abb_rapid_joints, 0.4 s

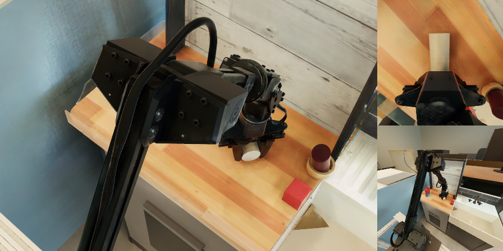R joints 7 36 9 2 44 -45, 357 37 23, -1 0 -100, 76 -65 -1, 29. Camera 9 -132 657, 43 35 -83, 64 -77 0
MoveAbsJ [6.5,36.0,9.3,2.4,43.8,-45.3], vmax, fine, tool0;
g_MoveTo 29.0;

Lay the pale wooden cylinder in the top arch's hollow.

MoveAbsJ [7.1,32.4,10.9,2.4,44.2,-45.4], vmax, fine, tool0;
g_MoveTo 0.0;
